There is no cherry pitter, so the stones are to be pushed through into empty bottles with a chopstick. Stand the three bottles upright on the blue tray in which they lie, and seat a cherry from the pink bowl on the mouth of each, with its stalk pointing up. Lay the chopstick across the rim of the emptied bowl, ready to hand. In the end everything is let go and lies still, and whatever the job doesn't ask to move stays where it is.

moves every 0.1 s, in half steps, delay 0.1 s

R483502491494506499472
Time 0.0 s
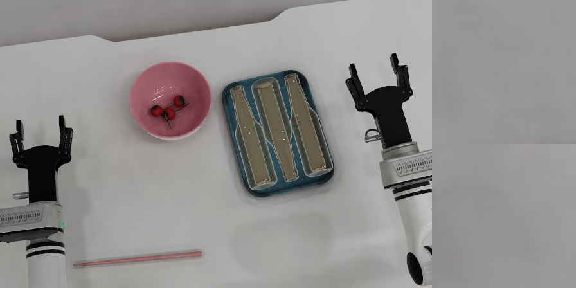C572 R565716356478491597597489521062e590677249 L425727333485507599599507515062e443676225

R467506480488512500472
R452504471479518504482
R451506469471524501500
R443502467471524503500
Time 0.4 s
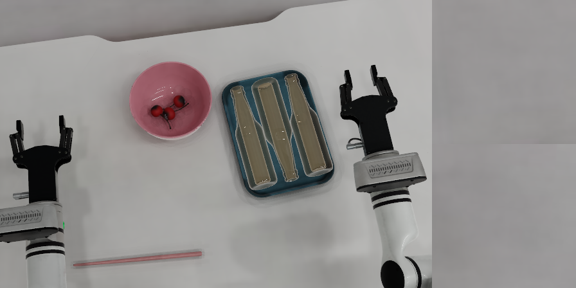C572 R558718352488503599598486512036e591679240 L425727333485507599599507515062e443676225

R446502470471524503500e446510462
R448506470469524501500e476502522
R439508467468520498500
R437506466466516496500
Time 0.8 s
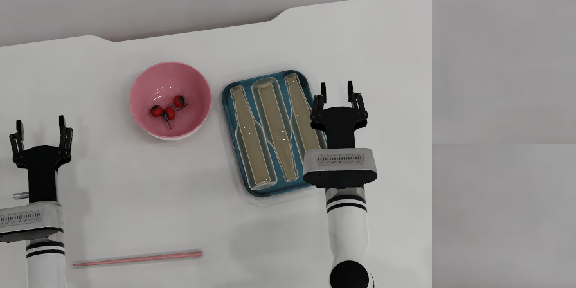C572 R546720344508528596598482497036e582680236 L425727333485507599599507515062e443676225

R446504470466512496500e468486600
R454504475464506496500
R461502479465502494500
R467502482463500501500e479478561
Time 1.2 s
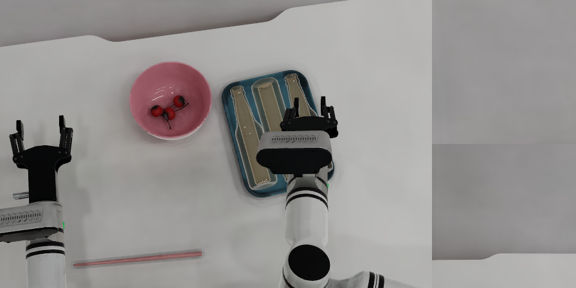C572 R538721339515548586597477496036e577678250 L425727333485507599599507515062e443676225

R468500484463494503500
R477498490466490506500
R478500488466490510500
R481500491465490512500e517466562
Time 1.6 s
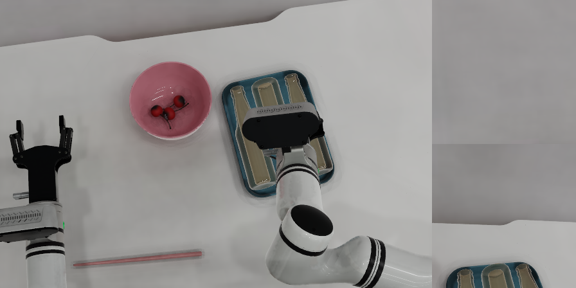C572 R532723335509570571598479508036e574674260 L425727333485507599599507515062e443676225

R479498490467490514500e526460568
R492494499482494507500
R491498496484494507500
R487502492480492509500
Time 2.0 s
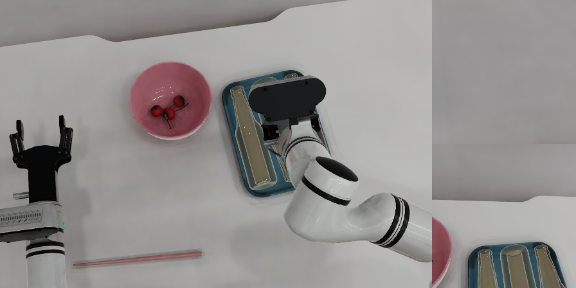C572 R528724333498584554598490518036e578668270 L425727333485507599599507515062e443676225

R490498498482496511500e522470536
R489500496486496508500e520470534
R492500499491496504500
R487500494491496504500
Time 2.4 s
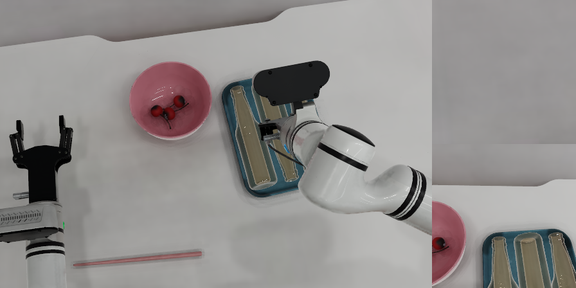C572 R526724332492589546598498522036e580665274 L425727333485507599599507515062e443676225

R494498499495500503500
hold
Re504492509
Re504492509
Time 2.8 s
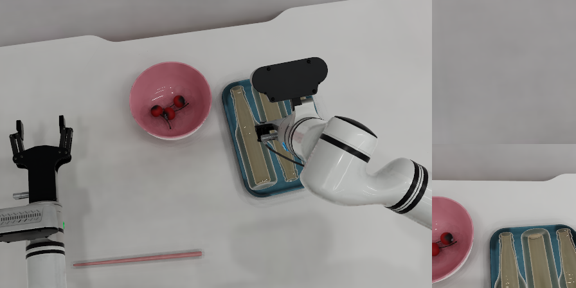C572 R524724331490590543598501522036e580664275 L425727333485507599599507515062e443676225

hold
hold
hold
R490516512
R481532525504500501500
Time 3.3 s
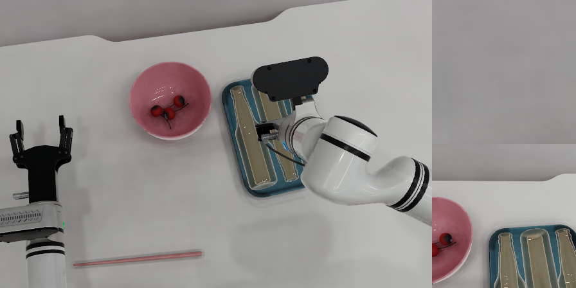C572 R524724332490590543598500522036e579663276 L425727333485507599599507515062e443676225

R472544532506498501500
R469550537508498501500
R477538528e486490510
R477538524506500501500e488488512
